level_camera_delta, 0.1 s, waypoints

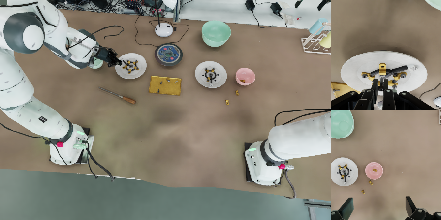R 595 535 698, -1 100 -2, 99 0 -13, 88. L -274 957 738, 60 79 12, -18 0 98, 12. Camera 1044, 1 92 40, 100 -1 0

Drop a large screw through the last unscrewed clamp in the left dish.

R500500500 L499502501500500500488
